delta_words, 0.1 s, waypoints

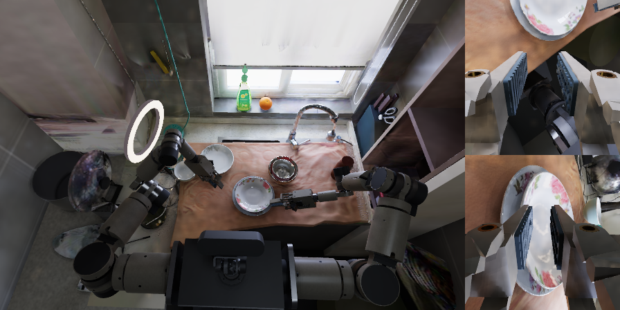R 169 1157 413, -88 47 5, -43 -84 34, 14. L -80 1004 439, 43 88 -19, 82 -47 -33, 25. Camera 1238, -2 87 50, 100 2 0

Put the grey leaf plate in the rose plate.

R right 2 up 35 near 1 tipaway 0 close 2 L left 1 up 1 away 1 tipaway 0 open 1
